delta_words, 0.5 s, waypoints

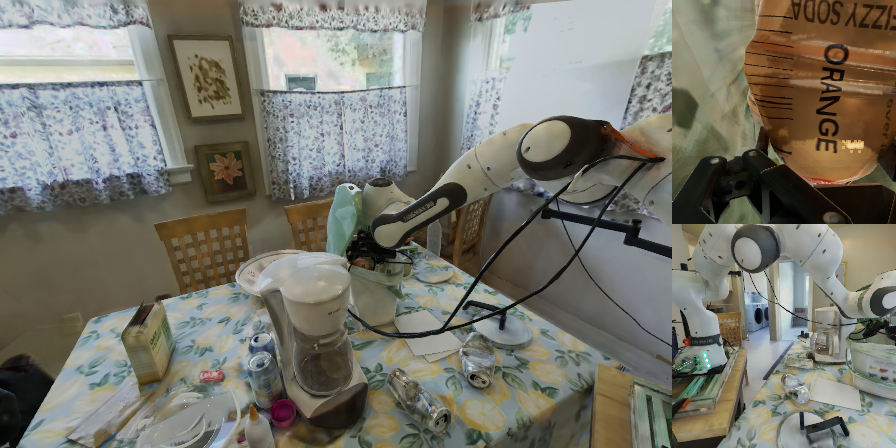R 57 520 890, -16 95 27, -99 -17 0, 75. Camera 639, -2 36 93, 100 6 0

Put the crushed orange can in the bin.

R left 1 up 9 tipnear 1 cw 1 close 1
